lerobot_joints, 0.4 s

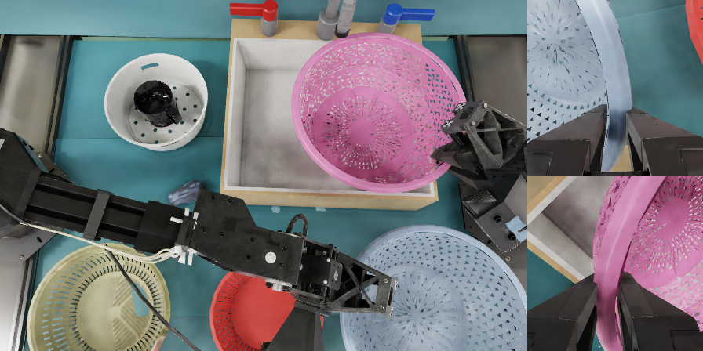R joints 7 -44 51 -20 64 -39, 42 -261 181, 27 36 -89, 56 69 45, 7. L joints -13 31 -19 -5 46 94, -145 -123 140, -17 -50 -85, 22 82 -53, 9. Camera -129 3 677, 28 0 -96, 0 -100 0
{"right_j1.pos": 6.7, "right_j2.pos": -43.7, "right_j3.pos": 51.1, "right_j4.pos": -20.1, "right_j5.pos": 63.7, "right_j6.pos": -39.3, "right_grip.pos": 10, "left_j1.pos": -12.8, "left_j2.pos": 30.5, "left_j3.pos": -18.6, "left_j4.pos": -4.6, "left_j5.pos": 46.3, "left_j6.pos": 94.3, "left_grip.pos": 15}

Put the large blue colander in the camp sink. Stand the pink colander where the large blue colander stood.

{"right_j1.pos": 26.4, "right_j2.pos": -52.5, "right_j3.pos": 48.8, "right_j4.pos": -22.9, "right_j5.pos": 80.9, "right_j6.pos": -28.0, "right_grip.pos": 0, "left_j1.pos": -15.9, "left_j2.pos": 21.2, "left_j3.pos": -6.5, "left_j4.pos": -0.4, "left_j5.pos": 43.8, "left_j6.pos": 86.3, "left_grip.pos": 0}
